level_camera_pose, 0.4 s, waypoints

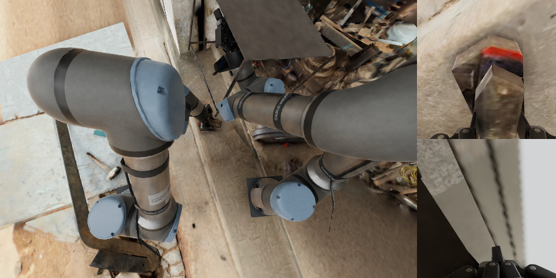R 45 413 514, -53 -64 55, -55 -23 -80, 0. L 50 856 307, 48 87 -10, 20 0 98, 44. Camera 1054, 4 97 25, 100 -4 0
R511603379447436555445477420000 L512714327548587490520500598044

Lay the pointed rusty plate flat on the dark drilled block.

R512602379447435555444478420000 L512717327548587491520500598011
